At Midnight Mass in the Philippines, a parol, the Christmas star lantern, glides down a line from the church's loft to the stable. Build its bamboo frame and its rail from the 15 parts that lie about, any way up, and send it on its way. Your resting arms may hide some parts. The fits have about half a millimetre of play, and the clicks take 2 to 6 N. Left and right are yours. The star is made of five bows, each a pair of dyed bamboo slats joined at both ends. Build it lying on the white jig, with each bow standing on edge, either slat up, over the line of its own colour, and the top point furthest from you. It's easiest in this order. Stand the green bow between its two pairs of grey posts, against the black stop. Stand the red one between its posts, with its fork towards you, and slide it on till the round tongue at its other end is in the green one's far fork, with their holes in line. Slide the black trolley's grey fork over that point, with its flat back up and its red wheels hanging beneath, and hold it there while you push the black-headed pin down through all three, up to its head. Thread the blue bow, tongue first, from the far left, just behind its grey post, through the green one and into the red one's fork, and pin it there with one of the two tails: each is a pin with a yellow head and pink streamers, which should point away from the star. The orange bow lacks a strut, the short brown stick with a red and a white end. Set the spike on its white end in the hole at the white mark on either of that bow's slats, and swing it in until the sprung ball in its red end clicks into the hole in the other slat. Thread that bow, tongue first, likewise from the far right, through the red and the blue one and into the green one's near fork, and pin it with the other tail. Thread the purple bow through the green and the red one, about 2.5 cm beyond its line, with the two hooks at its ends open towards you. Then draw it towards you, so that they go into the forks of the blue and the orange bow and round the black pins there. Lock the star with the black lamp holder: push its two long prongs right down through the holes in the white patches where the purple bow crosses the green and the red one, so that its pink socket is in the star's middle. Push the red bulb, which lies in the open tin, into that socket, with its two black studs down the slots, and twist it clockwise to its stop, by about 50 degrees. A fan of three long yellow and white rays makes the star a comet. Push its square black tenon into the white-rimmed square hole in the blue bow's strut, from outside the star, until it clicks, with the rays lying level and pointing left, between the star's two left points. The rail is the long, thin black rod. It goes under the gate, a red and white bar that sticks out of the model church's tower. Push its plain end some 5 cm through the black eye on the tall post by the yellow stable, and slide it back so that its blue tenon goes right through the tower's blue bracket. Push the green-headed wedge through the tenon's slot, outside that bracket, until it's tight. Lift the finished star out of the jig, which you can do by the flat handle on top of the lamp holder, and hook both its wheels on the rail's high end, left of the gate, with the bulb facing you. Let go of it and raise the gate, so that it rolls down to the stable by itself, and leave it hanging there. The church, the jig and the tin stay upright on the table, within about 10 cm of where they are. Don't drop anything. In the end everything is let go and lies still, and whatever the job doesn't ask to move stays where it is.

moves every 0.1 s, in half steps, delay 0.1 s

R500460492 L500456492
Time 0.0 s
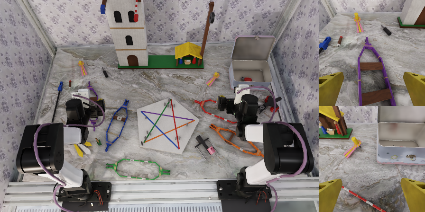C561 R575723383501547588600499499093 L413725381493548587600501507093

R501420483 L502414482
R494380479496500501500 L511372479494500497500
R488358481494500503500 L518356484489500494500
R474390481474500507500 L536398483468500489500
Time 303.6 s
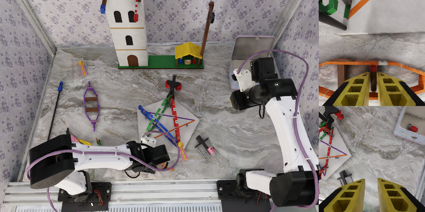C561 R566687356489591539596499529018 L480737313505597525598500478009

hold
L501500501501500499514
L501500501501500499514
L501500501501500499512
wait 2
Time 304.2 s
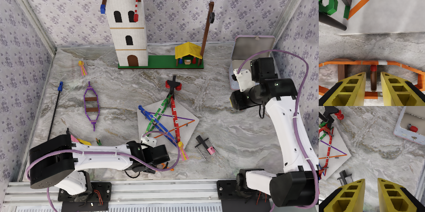C561 R566687356489591539596499529018 L480737313505597525598500478021

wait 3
L501488501
L501476501
L501464501
L499454501
L496462501
L490474498
L487486498
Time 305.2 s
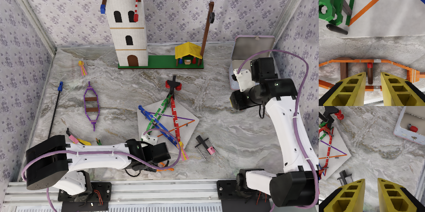C561 R566687356489591539596499529018 L481733313507597525598498478021

L490488498
L494488500
L496488501
L497490500
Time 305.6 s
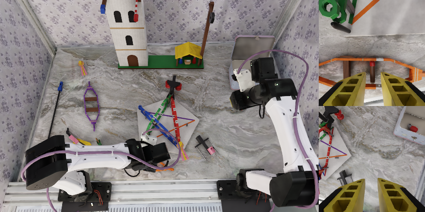C561 R566687356489591539596499529018 L480732313506597525598500478021

L497492500
L499496501
hold
hold
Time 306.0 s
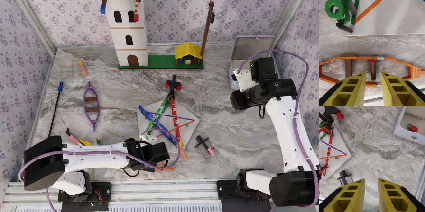C561 R566687356489591539596499529018 L480731313506597525598500478021

hold
hold
L491502508504500499540
L485502514507502499540
L481504518510502499527
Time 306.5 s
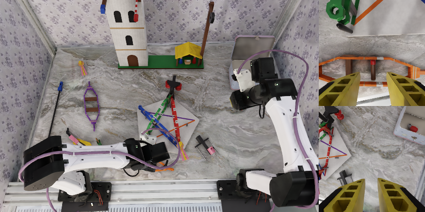C561 R566687356489591539596499529018 L480730314507596526598499479060

L481510512507504502507
L481514509507504502500
L483514511507504499500
L480514513507504499500
